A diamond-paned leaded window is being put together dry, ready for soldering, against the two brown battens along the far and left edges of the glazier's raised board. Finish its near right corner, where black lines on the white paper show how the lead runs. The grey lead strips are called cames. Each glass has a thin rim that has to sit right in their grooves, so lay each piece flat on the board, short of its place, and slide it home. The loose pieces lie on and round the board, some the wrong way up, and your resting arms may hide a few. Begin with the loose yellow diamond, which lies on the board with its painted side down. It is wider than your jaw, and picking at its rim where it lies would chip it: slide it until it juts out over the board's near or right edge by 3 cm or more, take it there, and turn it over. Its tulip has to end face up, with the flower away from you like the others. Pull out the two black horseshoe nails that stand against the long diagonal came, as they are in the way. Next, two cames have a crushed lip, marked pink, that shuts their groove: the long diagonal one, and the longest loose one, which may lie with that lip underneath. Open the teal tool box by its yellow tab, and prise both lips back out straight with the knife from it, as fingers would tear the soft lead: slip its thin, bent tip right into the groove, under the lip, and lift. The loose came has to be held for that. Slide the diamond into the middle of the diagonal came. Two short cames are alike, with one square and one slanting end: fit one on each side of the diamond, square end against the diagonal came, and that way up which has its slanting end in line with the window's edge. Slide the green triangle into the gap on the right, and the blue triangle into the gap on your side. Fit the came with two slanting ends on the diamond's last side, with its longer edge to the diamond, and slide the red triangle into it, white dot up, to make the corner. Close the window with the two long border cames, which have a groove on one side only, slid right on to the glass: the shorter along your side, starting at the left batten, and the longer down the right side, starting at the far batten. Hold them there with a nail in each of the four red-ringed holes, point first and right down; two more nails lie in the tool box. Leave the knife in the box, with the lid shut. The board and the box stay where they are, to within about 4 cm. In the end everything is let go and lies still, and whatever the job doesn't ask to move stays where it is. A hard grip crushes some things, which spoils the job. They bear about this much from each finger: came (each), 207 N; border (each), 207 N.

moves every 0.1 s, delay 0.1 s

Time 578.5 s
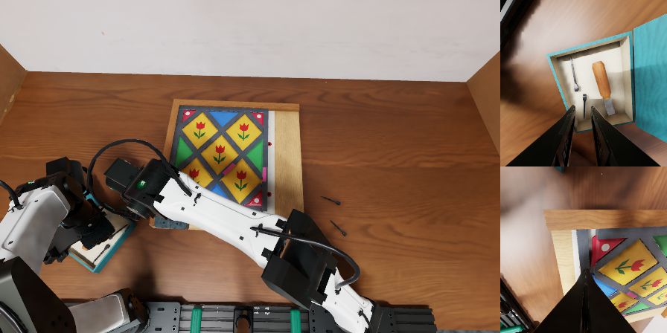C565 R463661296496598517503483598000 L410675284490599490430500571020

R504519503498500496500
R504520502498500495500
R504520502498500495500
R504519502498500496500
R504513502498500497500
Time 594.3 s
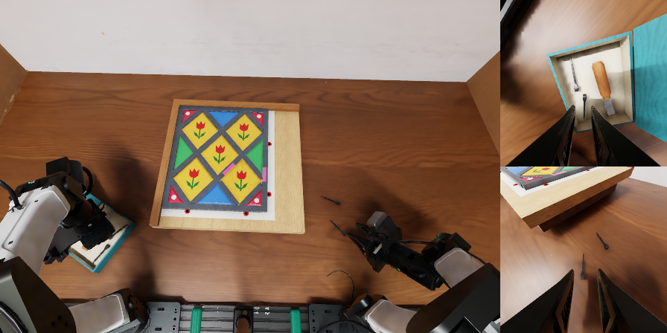C565 R570675287442555560571500570031 L410675284490599490430500571020

R491512503498503502500
R493511501497504503500
R497511501498503503500
R498511501498502502500
R498510500498502502500
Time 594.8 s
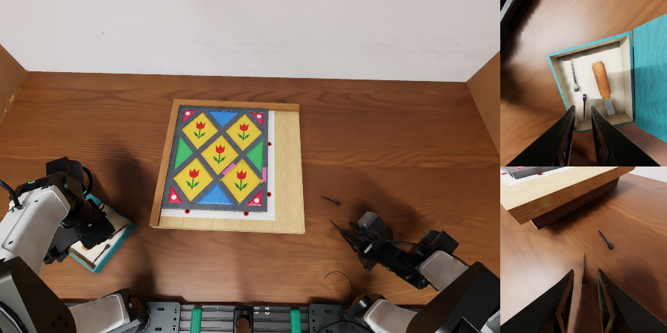C565 R568680288444556561573499569031 L410675284490599490430500571020

R498507499498501502500
R498505498498501502500
R499504499
R499503499
R500503500
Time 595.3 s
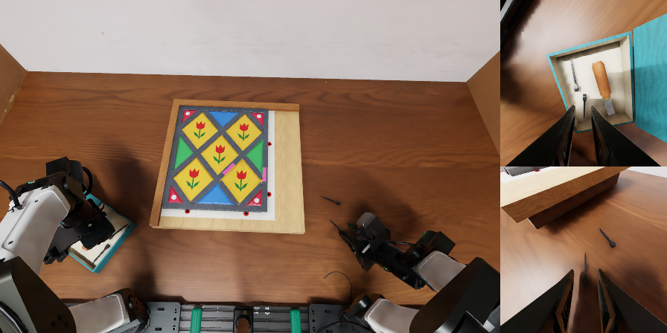C565 R567682288444556561573500568031 L410675284490599490430500571020

R500503500
R500505499
R499507499
R499506499
R500506499
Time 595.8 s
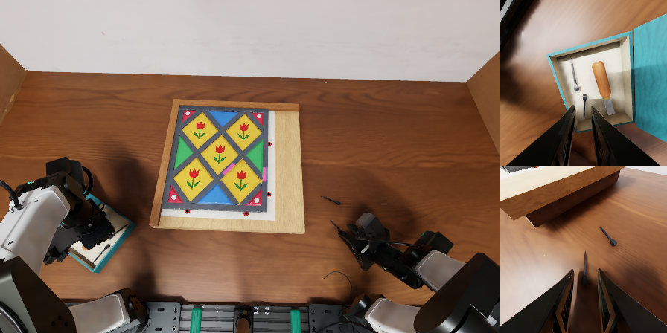C565 R567683288443556561574501568031 L410675284490599490430500571020

R500507500
R500506500
R499503499
R500501499
hold
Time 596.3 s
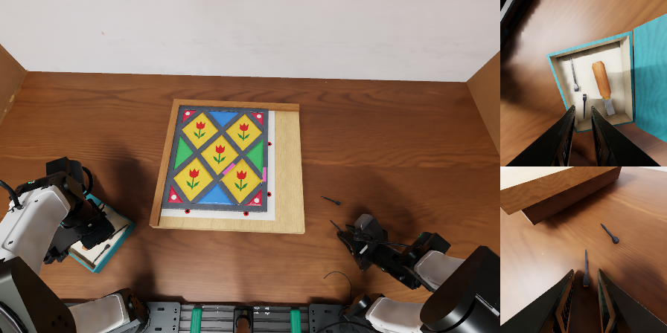C565 R567685288443556561574501568031 L410675284490599490430500571020

R500501500500500500491
R500501500500500500491
R500501500500500500482
R500500500500500500484
R501500500500500500488
R501500500500500500493
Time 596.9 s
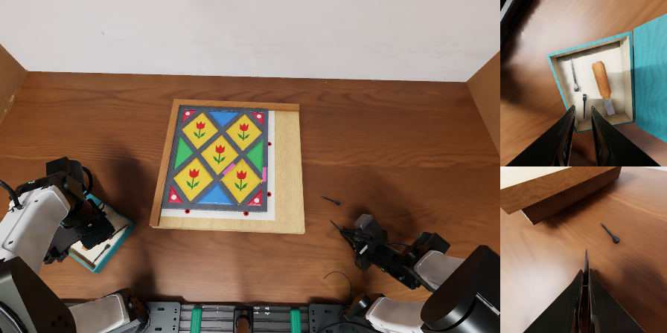C565 R567685288443556561574501568007 L410675284490599490430500571020

R501500500500500500494
R501500500500500500495
R501500500500500500495
hold
hold
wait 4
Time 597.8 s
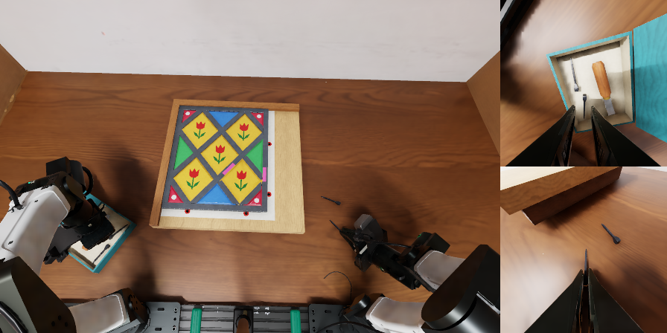C565 R567685288443555561573501568006 L410675284490599490430500571020

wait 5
R501487501505500493494
R502474502510500487494
R501462502514500482494
R497461499514500483494
R492455502505502494494
R489447505497504504494
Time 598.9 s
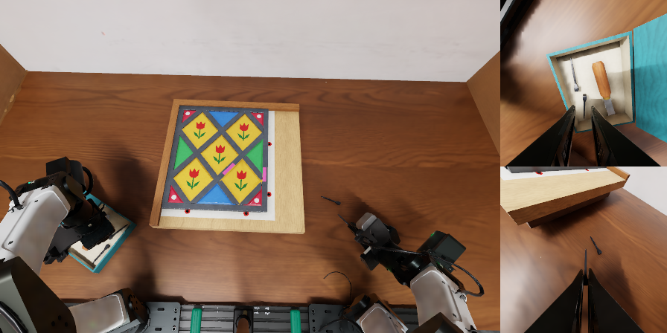C565 R568672289454557568571477567006 L410675284490599490430500571020

R491437513492507511494
R494430518491510513494
R488448521484514519494
R484466524478518525494
R479484525471523530494
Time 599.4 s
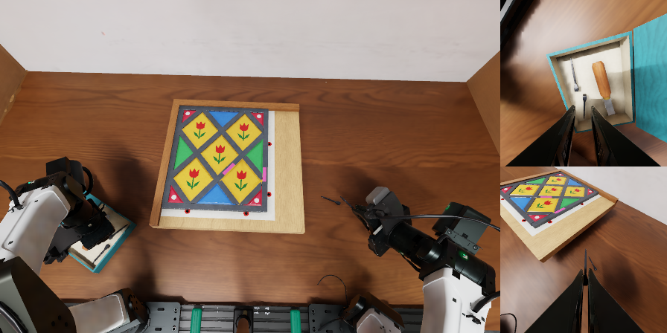C565 R563649294450559564576494565006 L410675284490599490430500571020

R479494528466526532494
R478497530463529531494
R479497531462530530494
R479495532462532528494
R478494533462533526494
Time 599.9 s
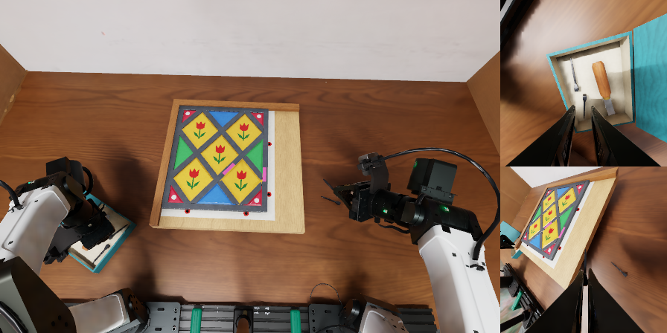C565 R552648305443566549582546534006 L410675284490599490430500571020

R477494533462533523494
R476494533461534521494
R476495532461535519494
R476496532461535517494
R476496532461536514494
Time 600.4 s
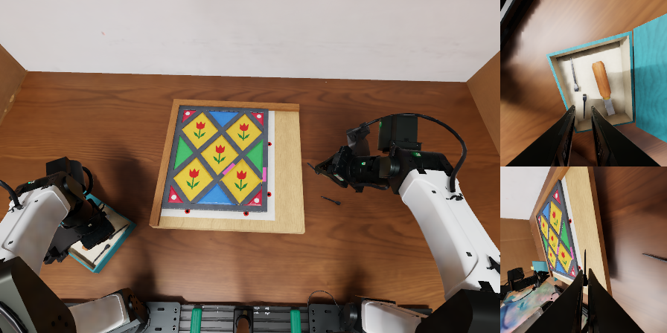C565 R542647318441573535568568474006 L410675284490599490430500571020

R475496533461537512494
R475495534462538510494
R475496534462539508494
R475498534463540505494
R474501534464540503494
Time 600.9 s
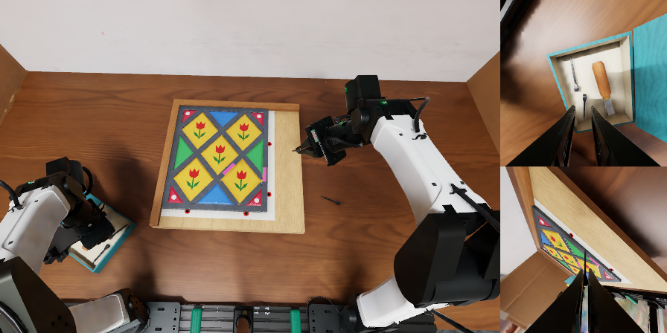C565 R531646332443580519538546420006 L410675284490599490430500571020

R478507530469536501494
R483513526473532500494
R491516516480522499494
R495516509487514499494
R497509504493508499494
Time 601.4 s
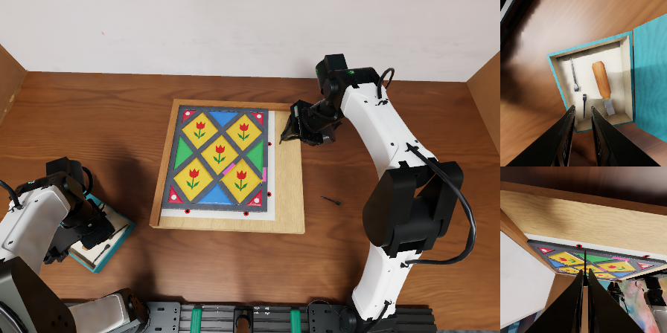C565 R524651343448585507503511401006 L410675284490599490430500571020

R497503502497504499494
R497499502
R497499501
R497500500
R497500500
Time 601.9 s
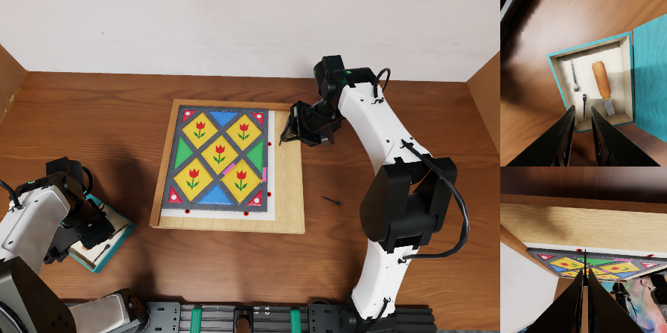C565 R524652343449586507500508400006 L410675284490599490430500571020

R498500500
hold
hold
hold
hold
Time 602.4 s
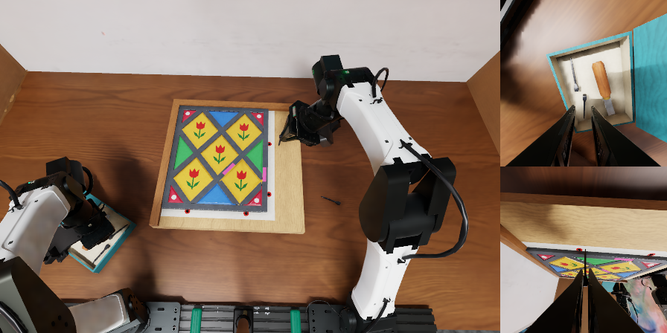C565 R523652343449586507500508400006 L410675284490599490430500571020

R496502503
R492503505
R493503504
R493502504499500500494
R494501505
R494502505
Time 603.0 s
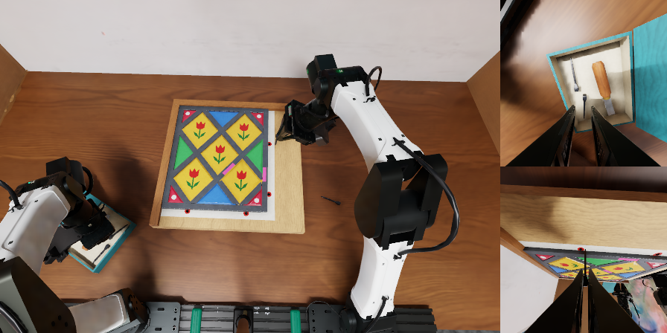C565 R521653345449586506500507400006 L410675284490599490430500571020

R493503504
R493503505499501500494
R493502505
R495502504
R498501502
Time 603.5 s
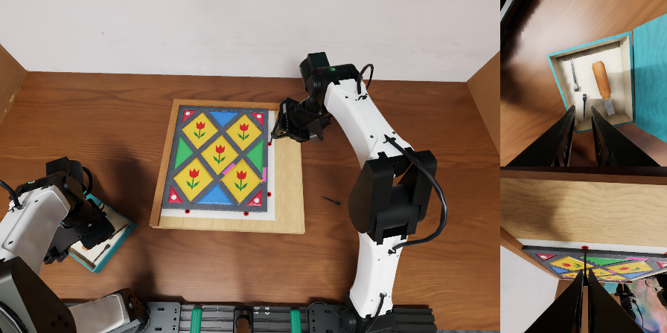C565 R518654347449586506500507400006 L410675284490599490430500571020

hold
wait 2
R500502499499500500494
R500503499
R500505500498500500494
R499506501
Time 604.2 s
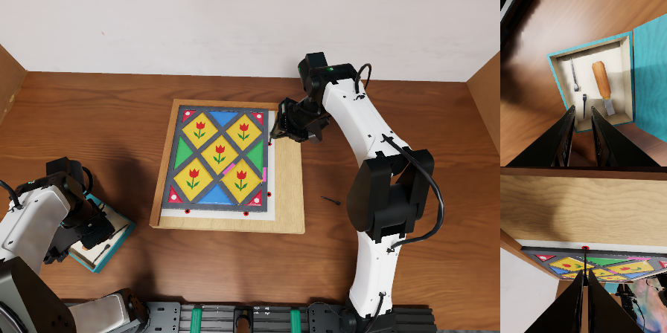C565 R517655347450586505499506400006 L410675284490599490430500571020

R499506501498500500494
R499505501
R499503501
hold
hold
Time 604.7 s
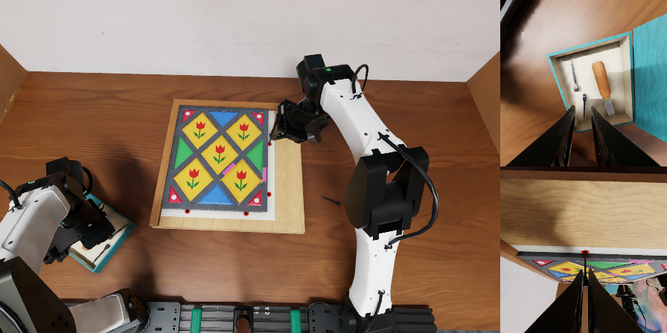C565 R517657347450587504499504400006 L410675284490599490430500571020

hold
R500503501499500500494
R500506501498500499494
R500508501
R501509501497500499494
R501509501
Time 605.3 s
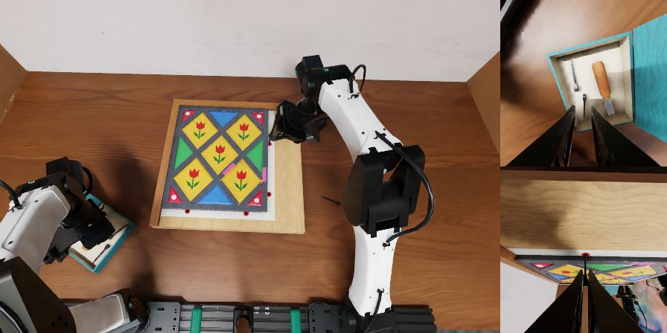C565 R517658348450587502499502400006 L410675284490599490430500571020

R501508501498500499494
R501505500
hold
hold
hold
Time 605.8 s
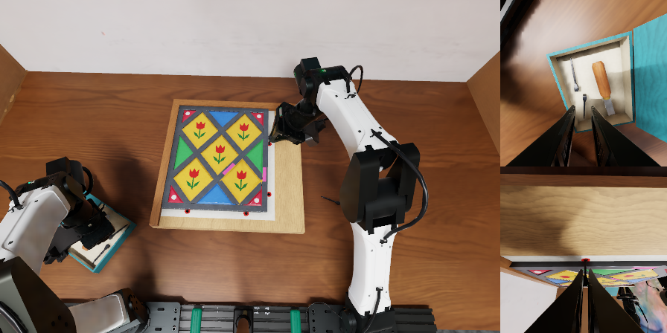C565 R517661348451587500499500400006 L410675284490599490430500571020

R501502500
R501504500
R501504500
R500504500
R500504500
R500504500
R500504500
R500504500
R500504500
R500503500
R500503500
R500503500
R500503500
R500503500
R500503500
R500503499
R500503499499500500517 L500501501506500494500
R500503499499500500517 L500501502511500489500
R501496499500500500513 L502501501515501484500
R502482497502500501500 L507501502517503481500
R502472498504500501500 L509502504519505480500
R503465498505500502500 L511502505520505479500
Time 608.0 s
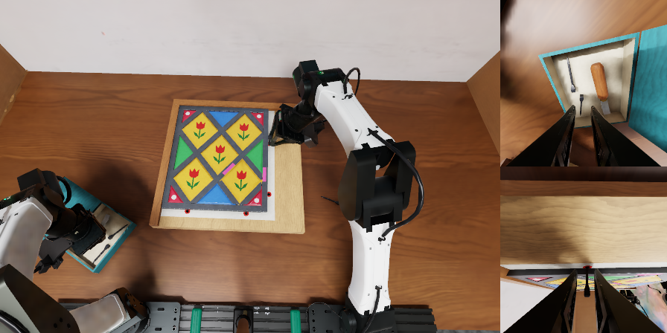C565 R517663349451587499499499400022 L408675284503600504427500568020

R503458500507500502500 L511500506521506479500
R503451502509500502500 L511499508522506479500
R502451504510500503500 L511505508517506485500
R502455504510500503500 L511512507511505490500
R502461503509499502500 L510514504506504494500
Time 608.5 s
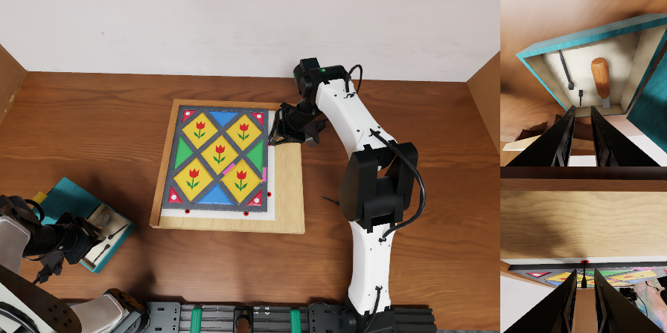C565 R517661348452587499499498400022 L409677285524594525428500569020

R501464502508499502500 L508513501503502495500
R501465502508499502500 L506512499502501496500
R502465503508500502500 L505508499501500497500
R501469503508500502500 L505505499501500497500
R501477502506500502500 L504503499
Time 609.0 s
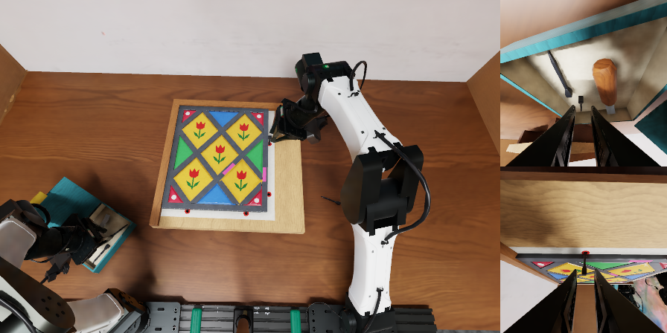C565 R517655348451587502500502400022 L410681286527593527430499571020

R502490500 L504502499
L504502499
R501504500 L504502499
R501504500 L504502499
R501504500 L502504500
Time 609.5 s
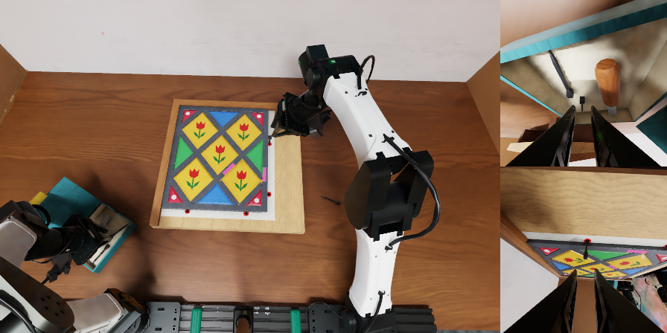C565 R517650348450587506500507400022 L411681286528592527430500571020

R501504500 L501507500
R500504499 L501505500
R500504499 L501506499
R500504499 L500506500
R500504499 L500505499
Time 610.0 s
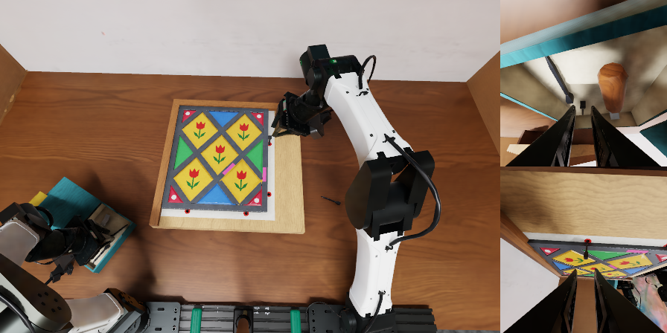C565 R517650348450586506500506400022 L411683286529592528430500571020

R500504499 L501503499
R500504499
R500504499
R500503500
R500502500
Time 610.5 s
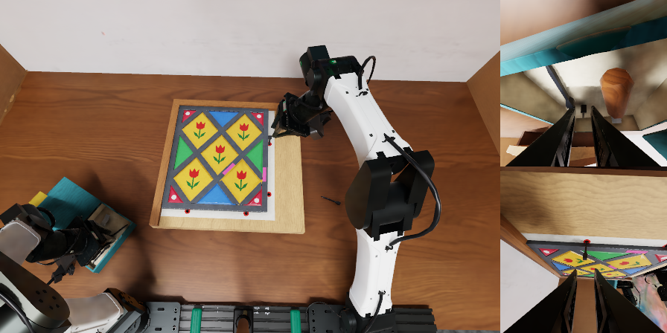C565 R517651348450586505500506400022 L411684286529592528430500571020

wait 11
L500500500500500500495
L500500500500500500495
L500500500500500500491
L500500500500500500492
L500500500499500500494
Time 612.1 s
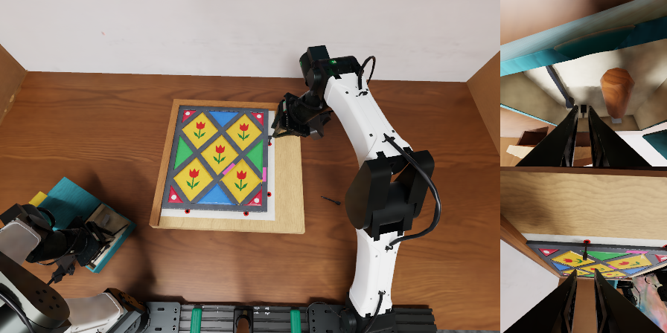C565 R517651348450586505500506400022 L411684286529591528430500571010

L499500500499500500495
L499500500499500500495
L499500500499500500495
L499500500499500500495
L499500500500500500495
L499500500500500501505
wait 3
R509498493508486501500 L499491500503500505500
R519496485516473502500 L498481500506500509500
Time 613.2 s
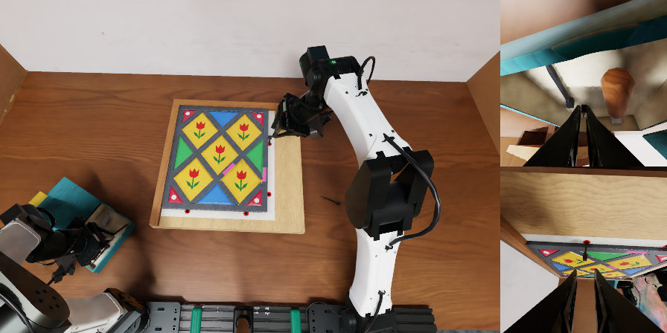C565 R518652348450586504501506400022 L411684286529591528430500571007

R527492479525462504500 L498473501510500512500
R529479480533457506500 L497469502511500514500
R526470480539454507500 L499471500510500513500
R524472479541453508500 L500471499510500513500
R523477478541453507505 L500481499507499508500
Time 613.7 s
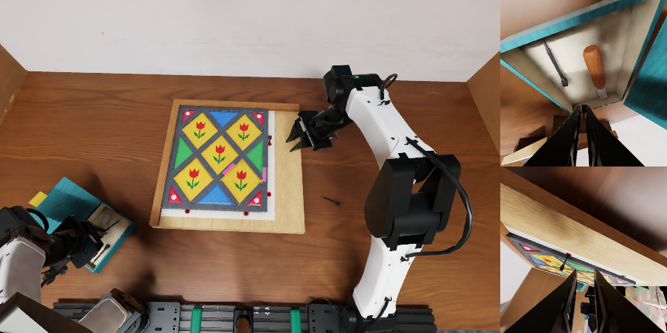C565 R529656338444583502540529413022 L410674287513590541432478570007

R524480478542454506505 L500491499503499504500
R523480479544455506500 L509475500499509508500
R523479480546455506500 L516452502498519515500
R523478480548456505500 L514433509501526523500
R523479480549457504500 L506427515504529529500
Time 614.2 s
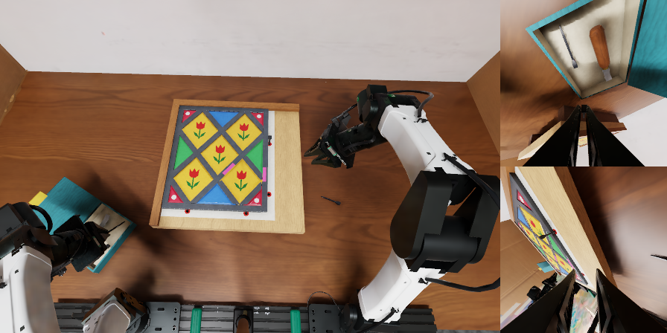C565 R542655328435576505569562461027 L416664285512591539442475577007

R522480480551459503505 L509449511503529529500
R522481481552460502505 L511468508503528529500
R522481481553462500500 L513482505502528528500
R522481482554463499500 L513486505503527528500
R521485481554465497500 L512489505504527528500
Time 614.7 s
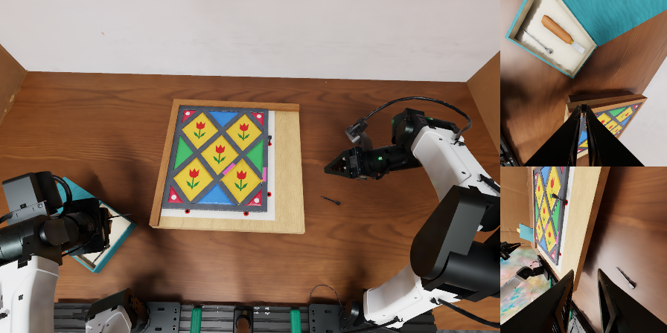C565 R554655319428568513568567528031 L425649290499592540489460591007

R521488481554466496500 L513492504505527528500
R518510482551469495500 L514497501505526528500
R517529486549472494500 L514497502506526528500
R515544486546475493500 L513496502508525528500
R515552485543476493500 L513495503510525528500
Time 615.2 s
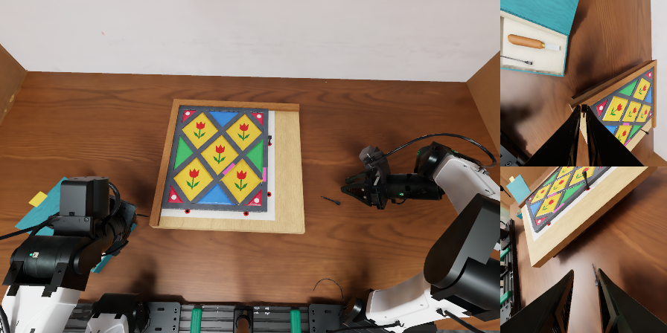C565 R565664311425561525552531580031 L436648293490586550539457582007

R508534489530483496500 L514494502512524528500
R501511495519488498500 L515493503513524527500
R499494504513493499500 L515493503515523527500
R499492505509497500500 L516492503516523526500
R500492505506499500500 L517493503517522526500
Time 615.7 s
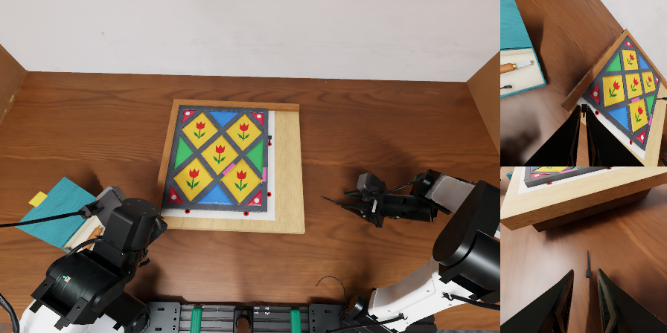C565 R568677307423557528538505592031 L449648293490573568578463551007

R500493504504499501500 L518492503519522525500
R500494504503500500500 L519494502521522525500
R501495504503500500500 L520496501522521524500
R501495503 L516501500519518522500
R501496503 L511504500516514521500
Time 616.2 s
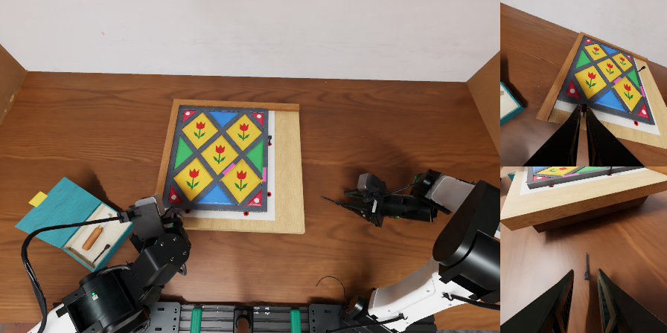C565 R568676308422555529537502593031 L463648294502551586596476512007

R502497503 L503508501510508517500
R502497503 L499510502505503515500
R502497502 L496506502502501510500
R502498502 L497502501501500507500
R501498501 L497497501502500503500
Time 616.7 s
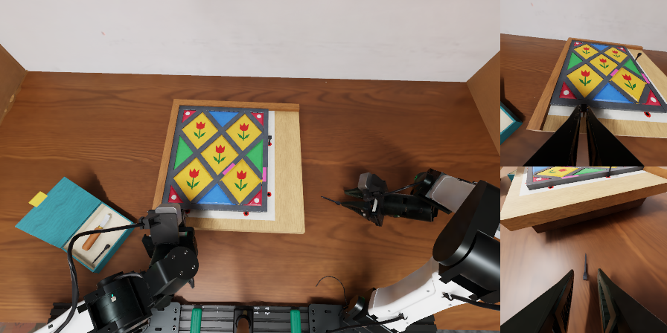C565 R568676309422555530537502593031 L466653294504544590600491500007

L497496501502499502500
L497496501
L497496501
L498496501
L499497500
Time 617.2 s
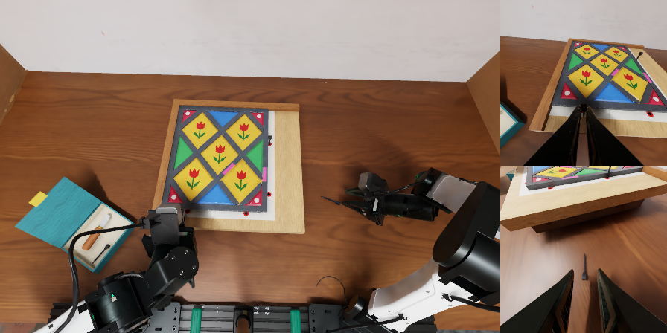C565 R568675309422555530537501593031 L465653294503544590600493500007

L500497500
hold
hold
hold
hold
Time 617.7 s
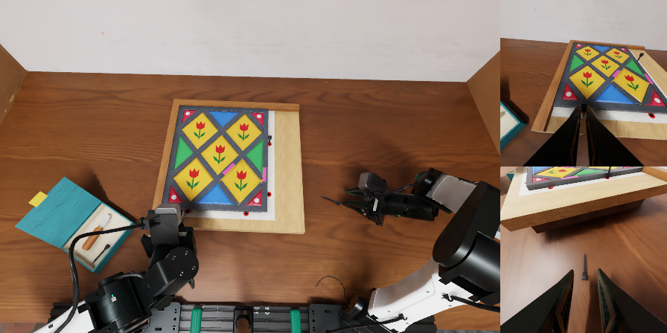C565 R568675309422555530537501593031 L465653294502543590600494501007

L501501503
L502503506
L501504505
L500510505497501503500
L500511506496501504500
L500512505496501504500
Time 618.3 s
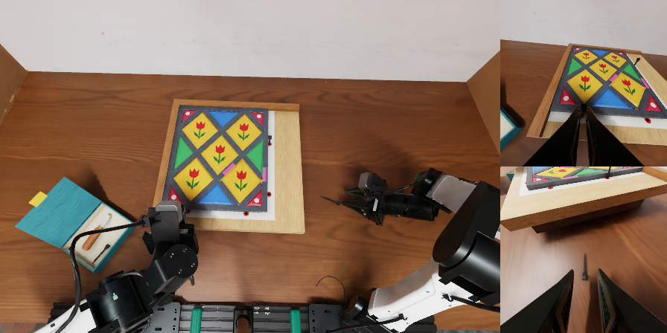C565 R568675309422555530537501593031 L466651296503541591600492501007

L501512505497502503500
L502510506497502502500
L500512505496501502500
L500511502496501502500
L500508501497501501500
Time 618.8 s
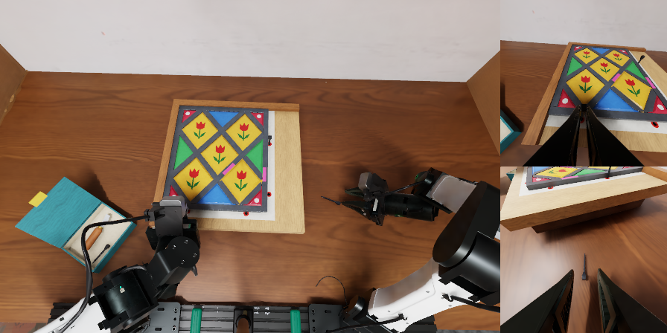C565 R568675309422555530537501593031 L466653298502543590600495501007

L500507500
L500507500
L500507500
L500506500
L499504500
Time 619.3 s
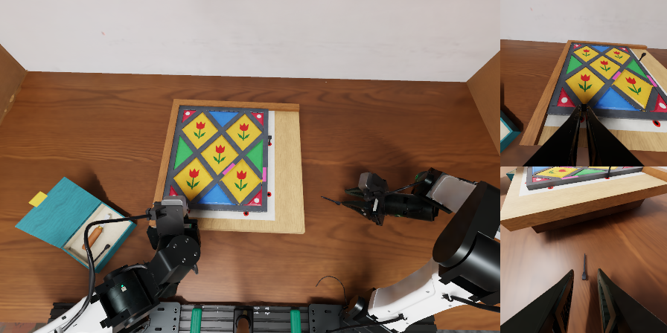C565 R568675309422555530537501593031 L466654298502544590600496500007

L500502500
hold
hold
hold
L499501501
L498501501
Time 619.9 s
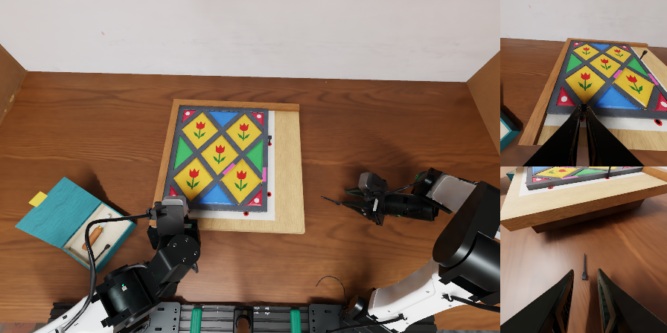C565 R568675309422555530537501593031 L466655298502544590600496500007

L498501501
hold
hold
hold
hold
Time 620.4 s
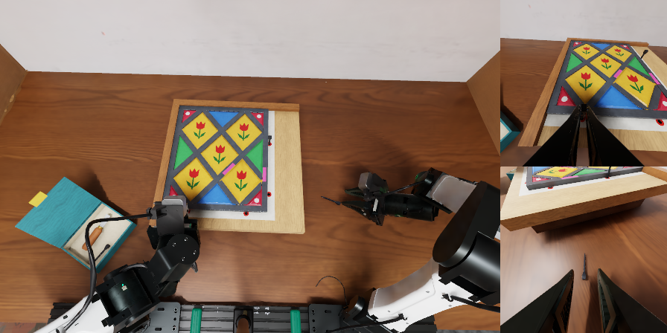C565 R568675309422555530537501593031 L466655298502545589600496500007

L498499500
L499501500
L499503500500500501500
L500504500
L500506501499500502500
L500506500
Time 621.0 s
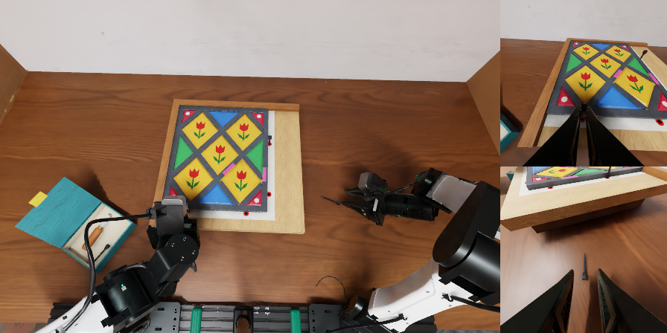C565 R568675309422555530537501593031 L466655299503544590600496499007

L500506500
L500506499
L500506499
L500506499
L500506499
L500506499
L500506499
L499503499499500501500
L498499498499500500500
L498496498500500499500
L498494497
L500494498
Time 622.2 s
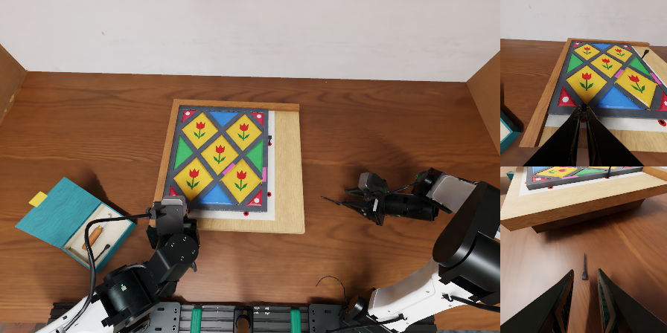C565 R568675309422555530537501593031 L465655298502544590600497500007

L501494500
L502495500
L502494500
L502494500
L502494500
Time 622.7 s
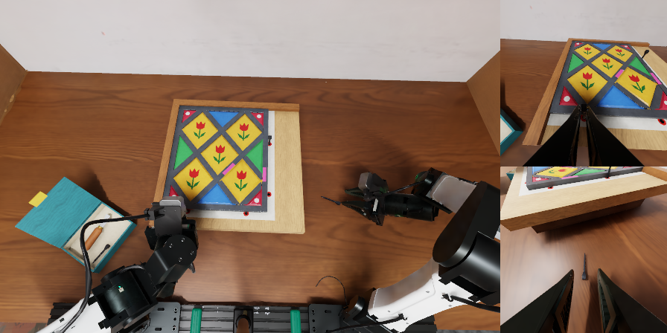C565 R568675309422555530537501593031 L465655298502544590600497500007

L502494501
L503494501
L503494501
L503495501
L502496501
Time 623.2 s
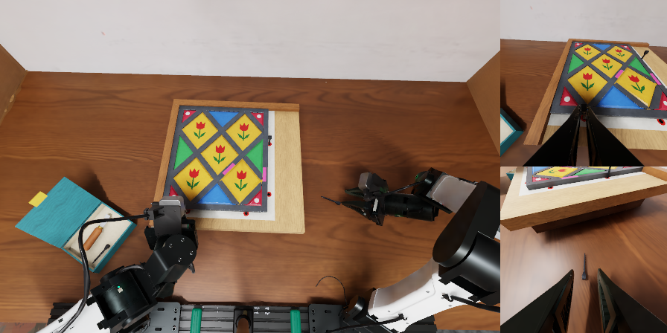C565 R568675309422555530537501593031 L465654298502544590600496500007

L501498500
hold
hold
hold
L500502501
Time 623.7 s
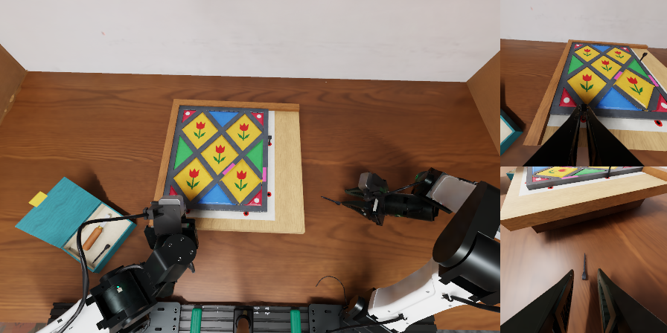C565 R568675309422555530537501593031 L465654298502544590600496500007

L500505501
L500505501
L499507499
L499507499
L499507499
L499507499
L499507499
